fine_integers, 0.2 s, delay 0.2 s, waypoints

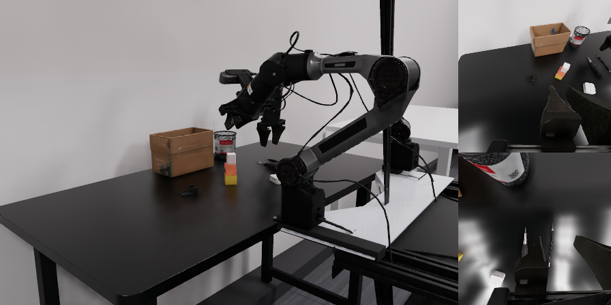R 416 -148 73, 7 1 -100, -1 -100 -1, 61. L 221 270 216, 73 -17 -66, -22 -97 0, 24. Camera -480 1046 392, 66 -72 -24, -73 -68 1
41553,-14824,7302,-31266,209,-1142,6123,22074,26954,21648,27652,-3122,12437,2403

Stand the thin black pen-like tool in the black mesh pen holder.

41520,-15136,6696,-31322,482,-632,6224,22051,26951,21684,27678,-3118,12373,2440
